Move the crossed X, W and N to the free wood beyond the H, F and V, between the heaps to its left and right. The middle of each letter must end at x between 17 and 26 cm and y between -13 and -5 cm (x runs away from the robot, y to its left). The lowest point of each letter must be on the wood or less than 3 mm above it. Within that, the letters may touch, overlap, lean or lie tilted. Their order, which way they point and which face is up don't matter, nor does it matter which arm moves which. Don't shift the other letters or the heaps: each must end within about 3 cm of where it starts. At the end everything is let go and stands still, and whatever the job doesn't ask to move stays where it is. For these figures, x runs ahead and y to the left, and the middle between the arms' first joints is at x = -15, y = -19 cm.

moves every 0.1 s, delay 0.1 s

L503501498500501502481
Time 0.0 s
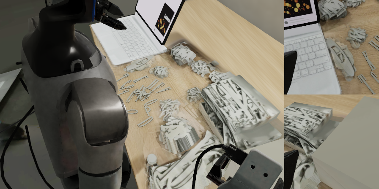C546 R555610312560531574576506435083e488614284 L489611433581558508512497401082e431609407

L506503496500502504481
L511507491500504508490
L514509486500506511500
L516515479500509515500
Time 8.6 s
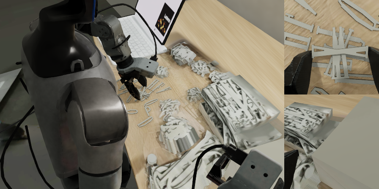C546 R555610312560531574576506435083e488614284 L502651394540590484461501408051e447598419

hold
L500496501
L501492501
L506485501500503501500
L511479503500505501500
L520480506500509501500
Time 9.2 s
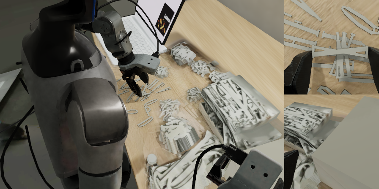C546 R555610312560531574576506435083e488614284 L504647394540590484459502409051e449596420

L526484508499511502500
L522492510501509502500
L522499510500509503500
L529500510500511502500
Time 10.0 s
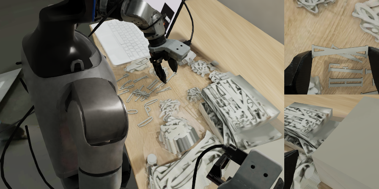C546 R555610312560531574576506435083e488614284 L524640399532590472435500424051e468589420

L529513516502510500500
L524513513502509499500
L522511512502508499500
L515506510502506499500
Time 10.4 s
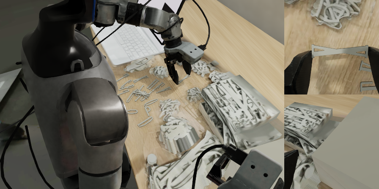C546 R555610312560531574576506435083e488614284 L534645402528590468426499433051e477590416

L511506508502503499500
L509507506
L509507504501502499500
L506506504
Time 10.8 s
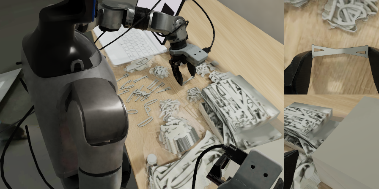C546 R555610312560531574576506435083e488614284 L537648404527590467423500436051e481592413

L505505504
L504505502
L503506502
L502505502
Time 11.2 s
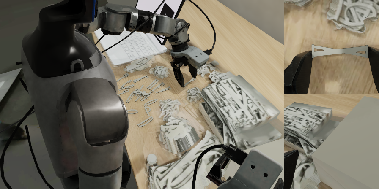C546 R555610312560531574576506435083e488614284 L539651404527590467423500437051e483593411

L502503501
L502502501
L502500500501501500514
L502500500501501500513
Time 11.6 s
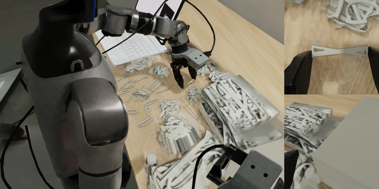C546 R555610312560531574576506435083e488614284 L539652404527590467422500437053e483594410

L501500501501501500508
hold
hold
hold
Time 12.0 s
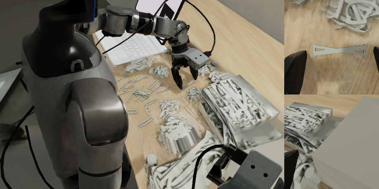C546 R555610312560531574576506435083e488614284 L539652404527590466422500437063e483594410

hold
hold
hold
hold
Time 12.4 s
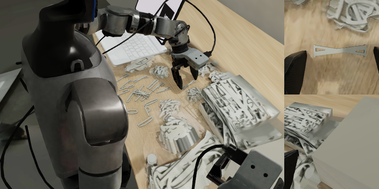C546 R555610312560531574576506435083e488614284 L539652404527590466422500438063e484594410

hold
L500494500
L499488500
L494481497500506500500
L490477495500512499500
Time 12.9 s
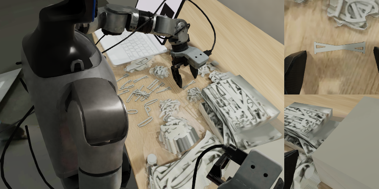C546 R555610312560531574576506435083e488614284 L538650405526591468421501438063e483593411

L482478491499518499500
L476480488499522499500
L472484486499525499500
L471488484499525499500
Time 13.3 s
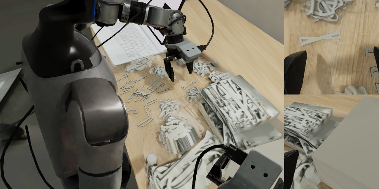C546 R555610312560531574576506435083e488614284 L531644404519591463411500455063e477589416

L469492485499525499500
L467496485499525499500
L467498486499525499500
L468500486498525499500
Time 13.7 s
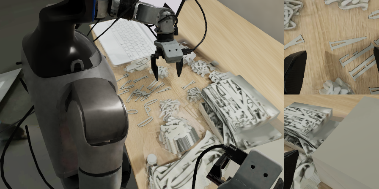C546 R555610312560531574576506435083e488614284 L519642400508591460402500482063e471587420

L469502487498524499500
L473502489499521499500
L479502491499517499500
L483502492499514499500
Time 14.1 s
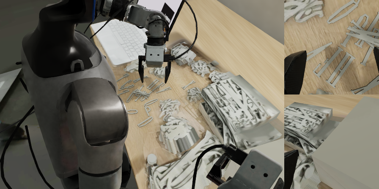C546 R555610312560531574576506435083e488614284 L509643397497591459400501509063e466586421

L485503494499511499500
L487503495499509500500
L489502496499507500500
L492501496499506500500
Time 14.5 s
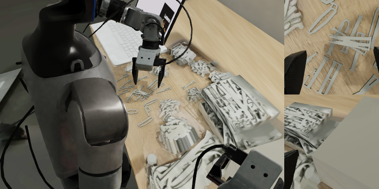C546 R555610312560531574576506435083e488614284 L504644395491591460402501522063e464586421

L492501496498505500500
L493502497498504500500
L493503497499503500500
L494502498499503499500
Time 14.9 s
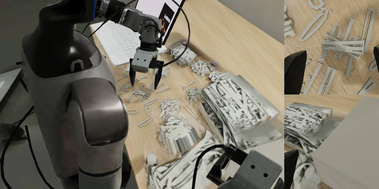C546 R555610312560531574576506435083e488614284 L501645395489591460404500528063e464587422

L495501498
L498500498
L499499498
L499499498
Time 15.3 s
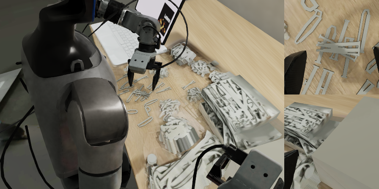C546 R555610312560531574576506435083e488614284 L500646394488591460405501530063e463587422

L499499498
hold
hold
hold
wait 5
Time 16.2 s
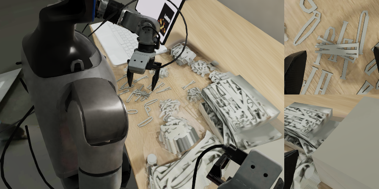C546 R555610312560531574576506435083e488614284 L499646394488591460405501530063e463587422

hold
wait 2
L500505500
L501508500
L501510501
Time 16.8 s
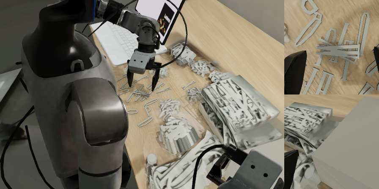C546 R555610312560531574576506435083e488614284 L500646394488590459405501530063e463587422

L501509501
L500509501
L499509501
L499509501
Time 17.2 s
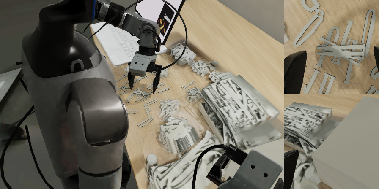C546 R555610312560531574576506435083e488614284 L500649394489590458404502529063e464589421

L499508500
L499507500
L498505501
L498504501
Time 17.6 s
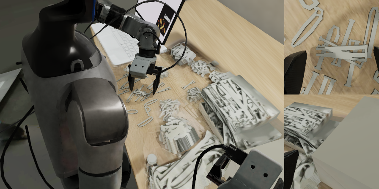C546 R555610312560531574576506435083e488614284 L500650394489590458404502529063e464590421

L498503500
L499502500
L499502500
L498502500
L498502500
L499502500
L499502501
L499502501
L499502501
L499502501
L498502500
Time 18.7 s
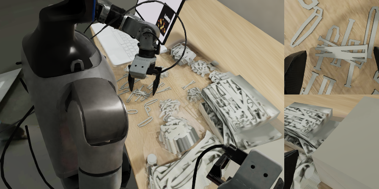C546 R555610312560531574576506435083e488614284 L500651394489590458404502530063e464590421

L499502500
hold
hold
hold
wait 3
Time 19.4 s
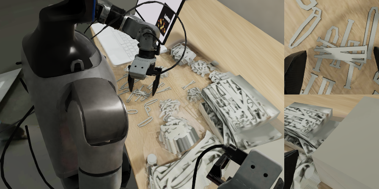C546 R555610312560531574576506435083e488614284 L500651394488590459405501530063e464590421

hold
hold
L500500500
L499501500
L500501500
L500500500
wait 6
L499500500500500500494
L499500500500500500494
L500500500500500500488
L500500501500500500488
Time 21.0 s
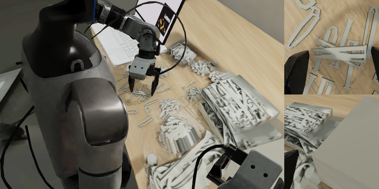C546 R555610312560531574576506435083e488614284 L500651394488591459405501530056e464590421

L500500501500500500488
L500500501500500500488
L500500500500500500494
L500500500500500500494
